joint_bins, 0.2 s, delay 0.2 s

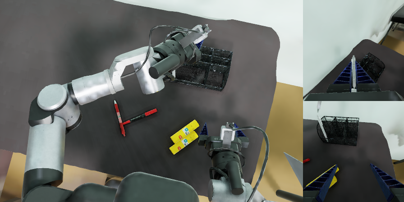R joints 24 -13 8 -134 -13 49 -94, 335 -216 90, 79 14 -60, 18 -98 1, 103. L joints -70 31 -55 -79 37 41 66, 590 -72 233, 67 -52 -53, -68 -72 -14, 12. Camera 191 5 1278, 15 3 -99, 22 -98 0

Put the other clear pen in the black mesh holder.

128 128 128 128 128 128 128 255 153 119 136 137 90 100 119 0
